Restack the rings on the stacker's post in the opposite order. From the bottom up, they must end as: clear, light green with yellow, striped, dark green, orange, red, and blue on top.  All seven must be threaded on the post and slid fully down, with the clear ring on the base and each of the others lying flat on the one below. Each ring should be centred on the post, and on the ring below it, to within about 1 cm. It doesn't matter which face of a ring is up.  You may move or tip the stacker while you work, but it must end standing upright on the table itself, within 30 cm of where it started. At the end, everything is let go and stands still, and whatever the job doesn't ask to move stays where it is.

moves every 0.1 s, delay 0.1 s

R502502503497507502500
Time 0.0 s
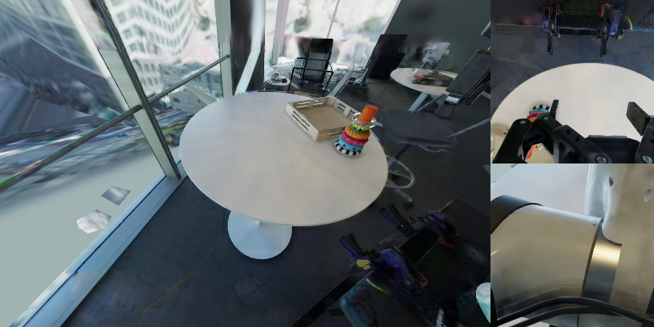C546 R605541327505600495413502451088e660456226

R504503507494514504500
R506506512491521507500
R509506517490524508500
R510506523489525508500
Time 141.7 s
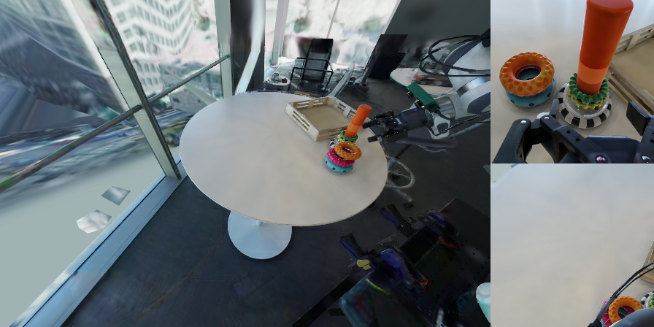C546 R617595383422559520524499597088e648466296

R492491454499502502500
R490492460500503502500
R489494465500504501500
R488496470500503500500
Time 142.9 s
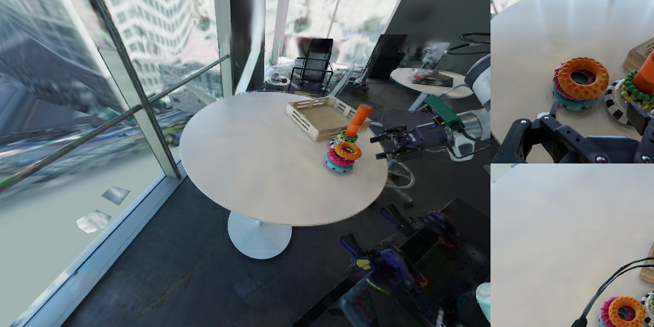C546 R611594361421557524529501596088e647458281

R492499497
R493499499
R495498500
R496497502
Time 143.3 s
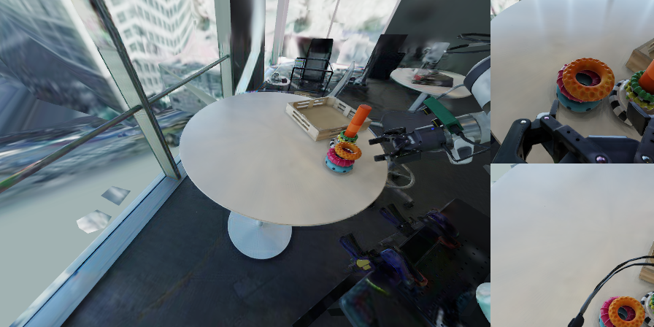C546 R610595359422557525531501595088e647457280

R497497503
R497498503
R497498503
R497498503
R497498503
R497498503
R497498503
R498499502
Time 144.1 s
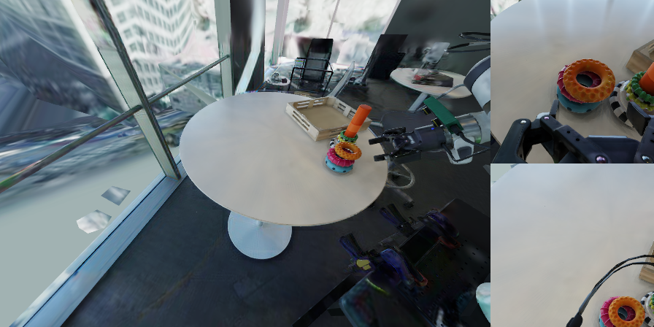C546 R609595359422557525531501595088e646457280

R500499502
R501500502
R502500502
R502500502
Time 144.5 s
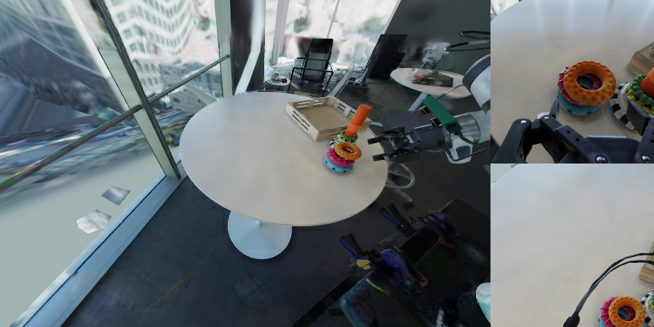C546 R608594359422557525530500595088e646457279

R502500502
R502500502
R502500502
hold
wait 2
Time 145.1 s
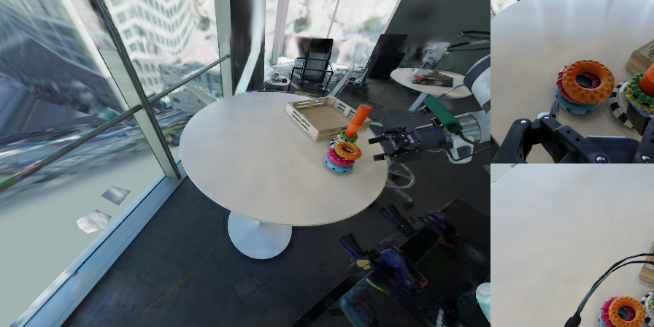C546 R609594360422558525531500595088e646457279

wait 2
R490505504
R483510505
R482511505
R482515506
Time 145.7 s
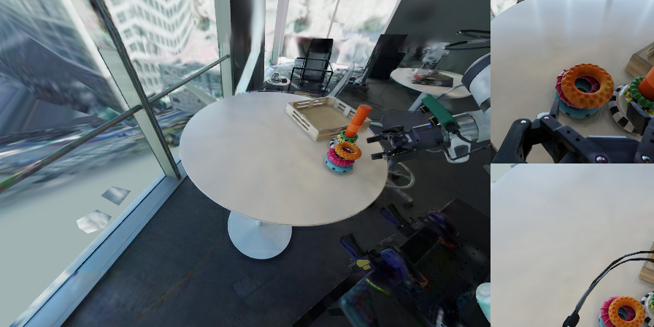C546 R607594360422557526531500595088e646457280

R484516506
R487516506
R488515506
R490514506
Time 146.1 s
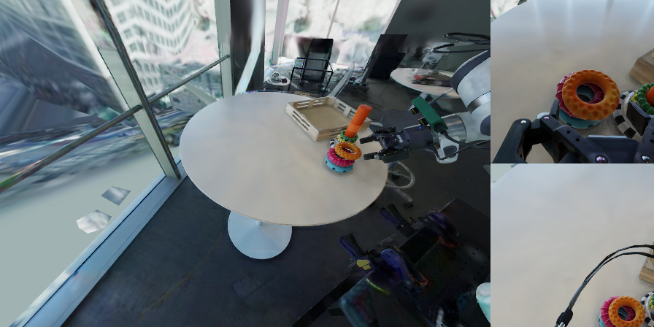C546 R602596362421556525532502595088e644458282

R491513505501500498500
R491512505
R490512504
R490512504
